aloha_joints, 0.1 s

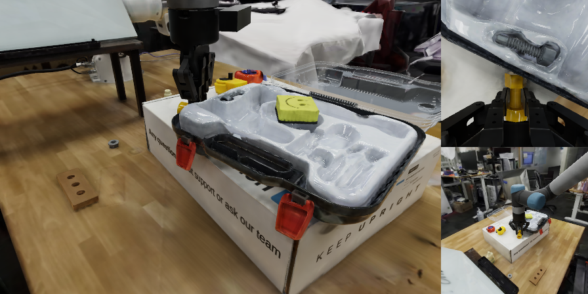R joints -200 -71 113 -131 -90 47, 543 -55 137, -1 0 -100, -92 -40 0, 20. Camera 208 -388 331, 66 56 -51, 64 -77 -1
[-3.491, -1.248, 1.967, -2.286, -1.568, 0.813, 0.23]

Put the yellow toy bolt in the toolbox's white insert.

[-3.491, -1.278, 1.942, -2.230, -1.568, 0.813, 0.00]
